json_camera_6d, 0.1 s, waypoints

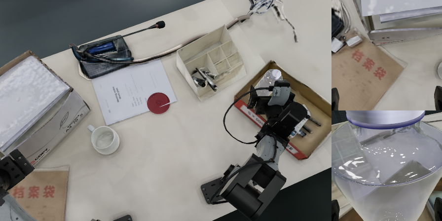R 351 -75 1013, -3 -78 62, 100 -2 2, 97. L -416 162 763, -27 -2 96, 76 -62 20, 94. Camera 1082, 0 -32 -95
{"right": {"position": [0.351, -0.075, 1.013], "rotation": [0.006, -0.623, -0.782, 1.000, -0.017, 0.022], "gripper": 0.097}, "left": {"position": [-0.416, 0.162, 0.763], "rotation": [-0.589, -0.786, -0.186, 0.761, -0.617, 0.201], "gripper": 0.094}}

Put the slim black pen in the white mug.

{"right": {"position": [0.352, -0.077, 1.008], "rotation": [-0.002, -0.616, -0.788, 1.000, -0.024, 0.016], "gripper": 0.098}, "left": {"position": [-0.416, 0.162, 0.763], "rotation": [-0.589, -0.788, -0.183, 0.764, -0.616, 0.194], "gripper": 0.096}}
